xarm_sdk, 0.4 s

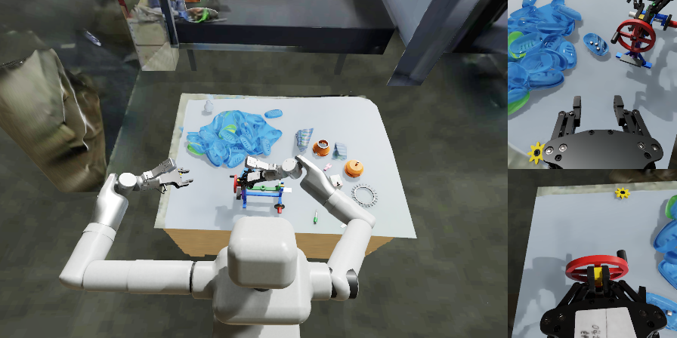R 450 91 185, 4 87 -50, 100 -3 4, 8. L 437 316 235, 47 -72 -51, -87 -47 -14, 40. Camera -122 19 1243, 51 1 -86, 3 -100 1
right.set_servo_cartesian([450.4, 91.2, 184.7, 175.8, -60.0, 92.0])
right.set_gripper_position(102)
left.set_servo_cartesian([436.5, 315.7, 234.9, -165.2, -57.9, -74.3])
left.set_gripper_position(489)

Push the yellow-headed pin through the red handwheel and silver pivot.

right.set_servo_cartesian([450.5, 89.0, 183.3, 176.6, -59.7, 91.4])
right.set_gripper_position(283)
left.set_servo_cartesian([436.4, 315.6, 235.1, -165.2, -58.0, -74.4])
